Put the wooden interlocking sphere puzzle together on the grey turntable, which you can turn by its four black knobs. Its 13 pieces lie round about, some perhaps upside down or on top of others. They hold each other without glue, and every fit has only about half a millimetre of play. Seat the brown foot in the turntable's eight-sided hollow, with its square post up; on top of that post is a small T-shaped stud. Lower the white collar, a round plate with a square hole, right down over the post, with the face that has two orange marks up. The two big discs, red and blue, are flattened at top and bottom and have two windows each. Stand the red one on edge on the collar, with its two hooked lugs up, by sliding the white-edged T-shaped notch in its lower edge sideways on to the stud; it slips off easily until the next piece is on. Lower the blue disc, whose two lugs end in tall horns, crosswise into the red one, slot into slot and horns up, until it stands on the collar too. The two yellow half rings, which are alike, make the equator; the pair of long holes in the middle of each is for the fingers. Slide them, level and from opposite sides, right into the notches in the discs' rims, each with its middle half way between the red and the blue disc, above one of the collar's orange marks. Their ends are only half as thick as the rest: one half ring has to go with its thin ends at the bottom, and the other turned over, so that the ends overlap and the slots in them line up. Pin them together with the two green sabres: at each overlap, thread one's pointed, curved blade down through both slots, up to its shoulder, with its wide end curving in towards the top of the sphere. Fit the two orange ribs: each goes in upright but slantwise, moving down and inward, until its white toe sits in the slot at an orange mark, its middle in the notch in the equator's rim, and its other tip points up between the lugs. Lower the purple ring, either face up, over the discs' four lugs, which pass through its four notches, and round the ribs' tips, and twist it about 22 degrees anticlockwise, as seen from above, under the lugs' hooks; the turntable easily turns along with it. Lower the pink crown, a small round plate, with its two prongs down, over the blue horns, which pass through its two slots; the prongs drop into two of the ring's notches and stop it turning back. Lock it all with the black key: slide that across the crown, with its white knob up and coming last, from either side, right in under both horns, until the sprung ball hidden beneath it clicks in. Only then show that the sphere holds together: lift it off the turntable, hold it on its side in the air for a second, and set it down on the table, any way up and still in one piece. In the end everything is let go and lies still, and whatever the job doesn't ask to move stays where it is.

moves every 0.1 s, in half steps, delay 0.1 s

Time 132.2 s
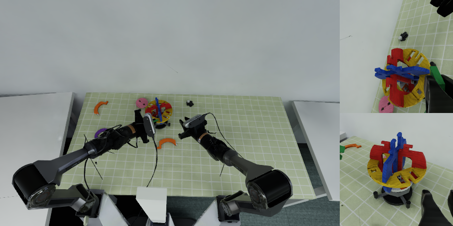C556 R521694371449535579584499555021 L490685365557549566535559427007

R501516498 L499492570468446432494
R501516498 L497496570468446432494
R501516498 L492502566473446436494
R500516497 L487506562473446439494
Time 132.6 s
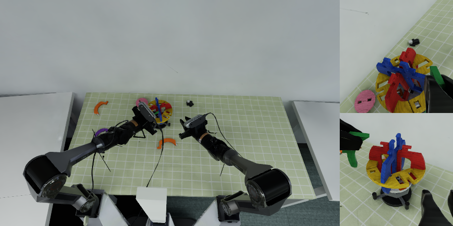C556 R521694371449534579584499555021 L491685375553543573570526434007

R500514497 L485510553480456452494
R501508498 L484512544485466464494
L486510530494480479494
L485506521499488489494
